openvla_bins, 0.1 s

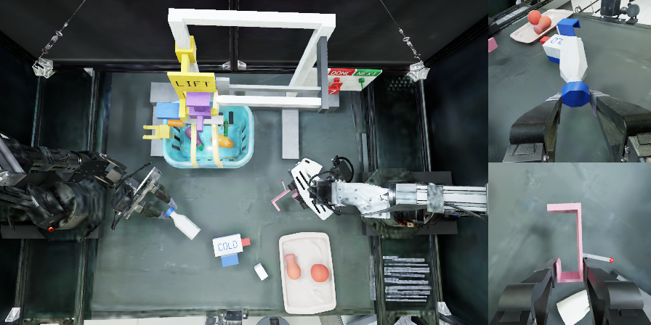R 140 80 816, -27 6 96, -55 -83 -10, 25. L -207 127 798, 77 60 22, -63 77 10, 28. Camera 899, 3 -14 -99

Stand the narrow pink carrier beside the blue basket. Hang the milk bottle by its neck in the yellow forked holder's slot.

125 128 126 133 127 124 0 127 129 127 131 131 132 0
